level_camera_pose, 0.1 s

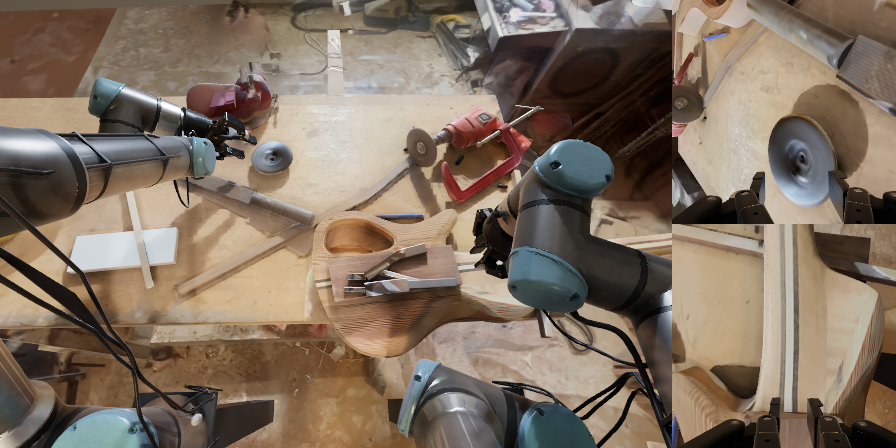R 295 625 239, 3 100 2, 13 1 -99, 25. L -216 678 553, 73 67 17, -65 74 -15, 56. Camera 757, 1 90 45, 100 -1 0
R574656310503600502513501401025 L446669388573567517435574485056

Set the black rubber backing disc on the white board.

L447672388572567517435574485056
